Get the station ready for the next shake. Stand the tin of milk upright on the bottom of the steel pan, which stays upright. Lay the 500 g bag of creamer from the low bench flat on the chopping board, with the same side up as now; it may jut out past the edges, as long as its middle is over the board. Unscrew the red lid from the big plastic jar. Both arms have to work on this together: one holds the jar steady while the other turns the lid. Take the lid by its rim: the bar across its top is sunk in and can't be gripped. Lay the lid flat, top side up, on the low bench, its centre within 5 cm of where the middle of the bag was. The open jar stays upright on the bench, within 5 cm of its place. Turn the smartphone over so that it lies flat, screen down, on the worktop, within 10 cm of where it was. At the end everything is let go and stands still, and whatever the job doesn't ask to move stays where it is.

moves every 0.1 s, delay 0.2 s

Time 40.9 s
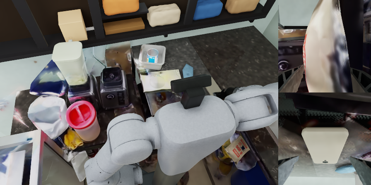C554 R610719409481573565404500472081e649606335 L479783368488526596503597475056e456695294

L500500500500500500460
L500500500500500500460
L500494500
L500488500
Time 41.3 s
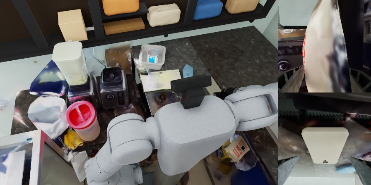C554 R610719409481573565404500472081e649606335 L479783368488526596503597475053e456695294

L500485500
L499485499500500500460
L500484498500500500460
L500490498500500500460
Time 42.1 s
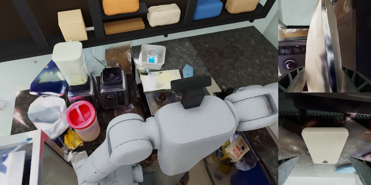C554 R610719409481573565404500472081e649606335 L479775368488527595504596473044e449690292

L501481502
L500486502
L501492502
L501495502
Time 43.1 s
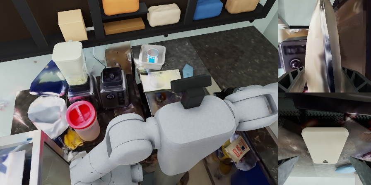C554 R610719409481573565404500472081e649606335 L479769367488528595504596473043e445687290

hold
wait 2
L498494503502502500490e496497501
L493477508507505500490e486488502
L488455513511510499490e472476503
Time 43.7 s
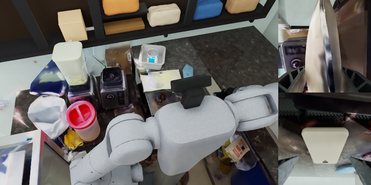C554 R610719409481573565404500472081e649606335 L479768368489526596503596474043e444686291

L484436514514514499490e463462504
L482423510516516499490e460452503
L485418504516516498490e463446501
L489420497514515498490e469444498
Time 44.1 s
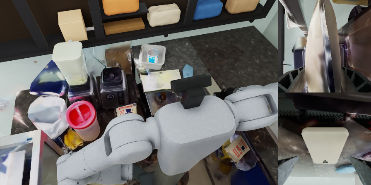C554 R610719409481573565404500472081e649606335 L475748372505510599502599490043e434676291

L493428493511513499490e477447495
L495443493508510499490e484456494
L497464495504506499490e492472496
L498486498e497488498
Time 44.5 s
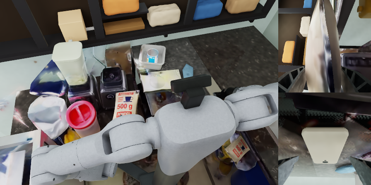C554 R610719409481573565404500472081e649606335 L472718371525491596505600509043e422656291

L500497499
hold
hold
hold
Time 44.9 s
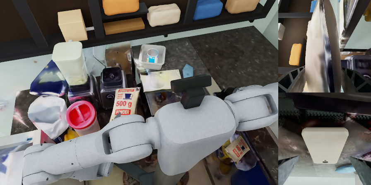C554 R610719409481573565404500472081e649606335 L471711370529488595505599511043e421651290

L503501507500501498490e501504502
L512501524500503495490e502511508
L527498546500506492490e503520517
L542490564500511490490e505525527
L556479573501516490490e506526536
L566467572502519493490e508523543
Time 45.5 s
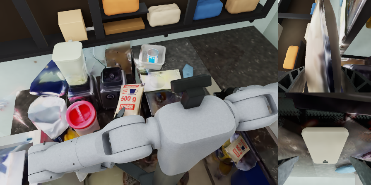C554 R610719409481573565404500472081e649606335 L479712382534488593514599507043e422655295

L571459563503521495490e509518546
L567457549504521498490e509512544
L555462534504517500490e508506537
L534474520503511501490e505502524
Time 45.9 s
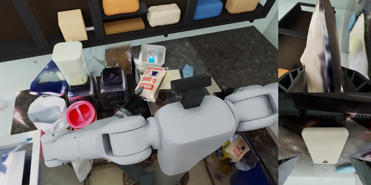C554 R610719409481573565404500472081e649606335 L506702407558485580524597501043e424663310

L514488509501505500490e502500511
L502497504
hold
hold
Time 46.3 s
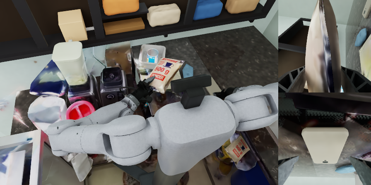C554 R610719409481573565404500472081e649606335 L518693414568483571523597501043e426665319

hold
L504502504499503502490e500498505
L512508511497510508490e501493517
L517513520495517516490e502485531
L515513525495521523490e503476539
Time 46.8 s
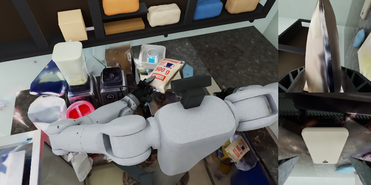C554 R610719409481573565404500472081e649606335 L519695415572486568521598498043e427663321

L505509525496521526490e504470540
L496504522497517524490e504469534
L492500517499510516490e503478522
L495497509501504507490e502490509
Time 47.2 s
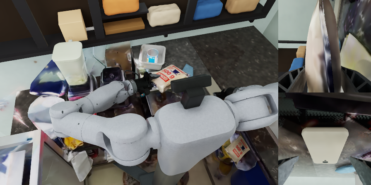C554 R610719409481573565404500472081e649606335 L524702422588518544486598488043e428655334

L498499503
hold
hold
hold
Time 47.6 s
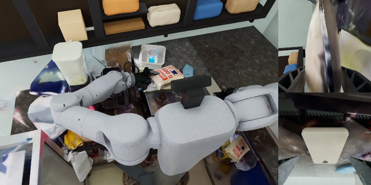C554 R610719409481573565404500472081e649606335 L523701425588527539476596489043e429651338

L499506501
L500512501
L500516500
L500514500
L500513500
L500514500
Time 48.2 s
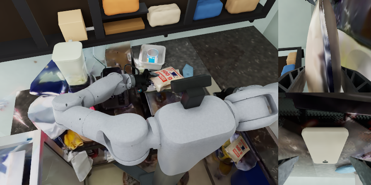C554 R610719409481573565404500472081e649606335 L523706425588527538475596489043e430652339

L500515500
L500514501
L500511501
L500510500
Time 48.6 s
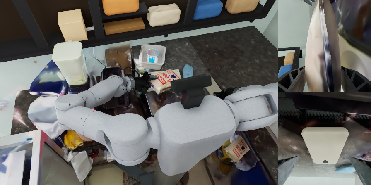C554 R610719409481573565404500472081e649606335 L523711425588527538476596489043e431655340

L499508500499499500540
L498506499499499501540
L498505499499500501534
L499503499500500500514
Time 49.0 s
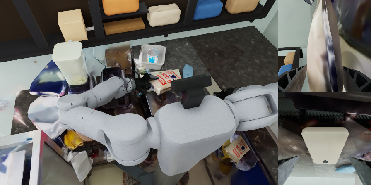C554 R610719409481573565404500472081e649606335 L523712425589525539477597490058e432656341

L498503500
L498504500
L499503500
hold
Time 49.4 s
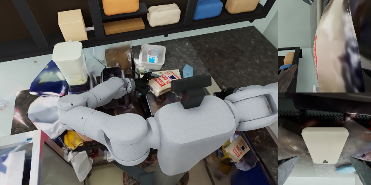C554 R610719409481573565404500472081e649606335 L523713425589526538477597489082e432656341

L500503500497500506500
L501505500495500512500
L503500501495500512500
L502500501495500512500
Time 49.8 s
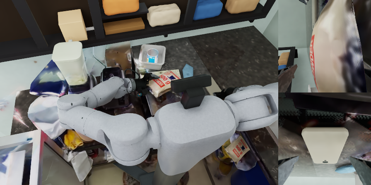C554 R610719409481573565404500472081e649606335 L523715425587533538470594486082e432655341

L496499498498501507500
L491498495
L486500493
L485499493
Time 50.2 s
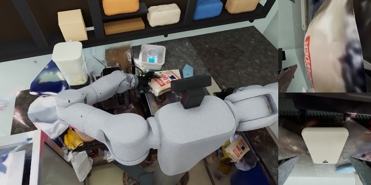C554 R610719409481573565404500472081e649606335 L522716425582546536458589481082e431651342

L486499493
L486499493
L487499493
L486498494
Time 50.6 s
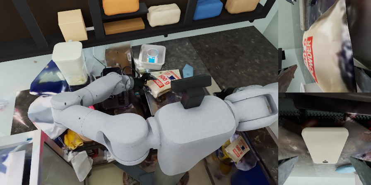C554 R610719409481573565404500472081e649606335 L516716422581546536458589481082e429650339

L492498496
L492499496
L491499494
L488499494
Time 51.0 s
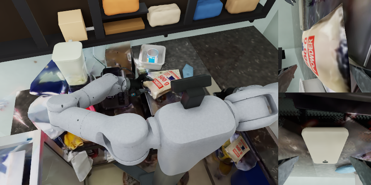C554 R610719409481573565404500472081e649606335 L512716420581546536458589481082e427649336

L489500494
L490501495
L493501496
L494495497
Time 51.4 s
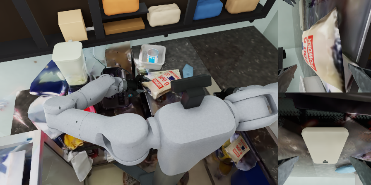C554 R610719409481573565404500472081e649606335 L508715419582545536459589482082e425648333

L494490496
L495488497
L495487497
L495486497
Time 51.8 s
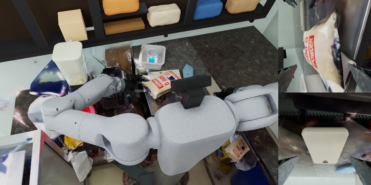C554 R610719409481573565404500472081e649606335 L506713418582545536458589482082e424647331

L494488497
L497493498
L499498499
hold
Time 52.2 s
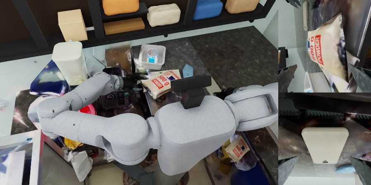C554 R610719409481573565404500472081e649606335 L504709417582545536458589482082e423644329

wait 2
L495502498499498500500e498499496
L483508495499494501500e495498487
L465518490498489502500e492496475
L450526481497484502500e489494463
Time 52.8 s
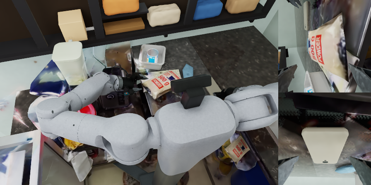C554 R610719409481573565404500472081e649606335 L502709417581546537459589481082e422644327

L437531472497480503500e489491452
L429532462497476504500e491489444
L425531452497473504500e496486438
L426528442497472504500e501483435
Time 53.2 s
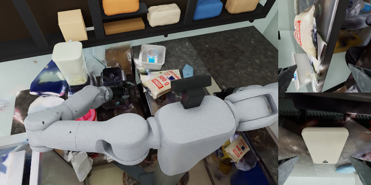C554 R610719409481573565404500472081e649606335 L481718410568549555462587469082e418641312

L429524435497472505500e508481435
L435518430497472505500e514478437
L444511429498473505500e519478441
L453504434499475505500e523480446
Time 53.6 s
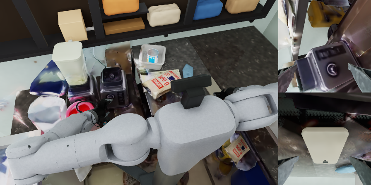C554 R610719409481573565404500472081e649606335 L451728388538554575472584453082e419634287

L462499442499478505500e524481455
L471497450500481505500e523484464
L482496461500486504500e519487474
L491498476499492502500e512492484
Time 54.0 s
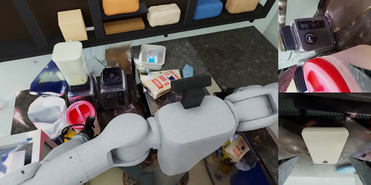C554 R610719409481573565404500472081e649606335 L433729363507557582483582445082e427627267

L497499490500497501500e505497494
L499500497
hold
hold
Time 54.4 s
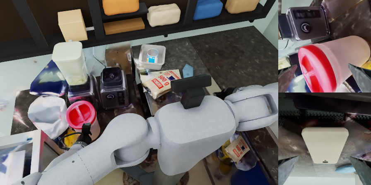C554 R610719409481573565404500472081e649606335 L429728355497557582486581443082e431624261

hold
L490501502500501504500e500503500
L466501508502502513500e498510501
L438498516504502523500e496518503
L424493522505502528500e494522506
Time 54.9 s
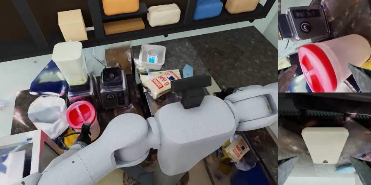C554 R610719409481573565404500472081e649606335 L426728356495556583481581444082e431625261

L429489522504501526500e494520507
L451490515503500517500e496514506
L479494507502500507500e498506503
L495499502
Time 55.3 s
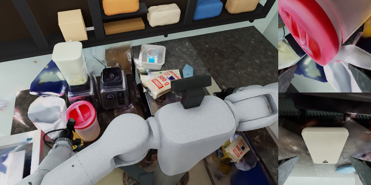C554 R610719409481573565404500472081e649606335 L400725363479547586453572449082e430632263

hold
hold
hold
hold
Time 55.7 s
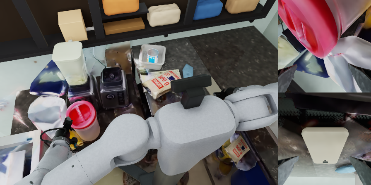C554 R610719409481573565404500472081e649606335 L397725364478545586450571450082e429633264

R496500502501499501500e501503501
R484501507502497503500e504510503
R467501514502493507500e507522506
R449499521503490510500e509532509
R433494529506487513500e508542515
R417487532507484515500e505549522
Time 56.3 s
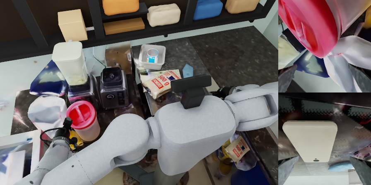C554 R602720412472571565406495466081e651612337 L396725364478545586450571450082e429633264

R406479532508482516500e500552529
R395468531510479516500e493553537
R389458526511477516500e485551544
R386447519512475515500e477545549
